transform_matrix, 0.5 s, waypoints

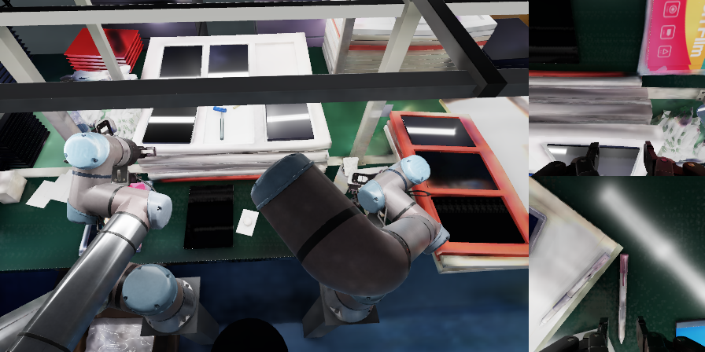R 312 -349 57, 26 22 -94, -67 74 -1, 31. L 394 346 255, 61 0 -79, 0 100 0, 50. Camera -189 2 972, 56 -3 -83, -5 -100 1
right matrix: -0.697 -0.669 0.259 0.312 -0.630 0.743 0.225 -0.349 -0.343 -0.006 -0.939 0.057; gripper: 0.031
left matrix: -0.789 -0.005 0.614 0.394 -0.004 1.000 0.003 0.346 -0.614 0.000 -0.789 0.255; gripper: 0.050

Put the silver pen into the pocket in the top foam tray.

right matrix: -0.697 -0.669 0.259 0.316 -0.630 0.743 0.225 -0.344 -0.343 -0.006 -0.939 0.016; gripper: 0.000
left matrix: -0.789 -0.005 0.615 0.394 -0.004 1.000 0.003 0.346 -0.615 0.000 -0.789 0.255
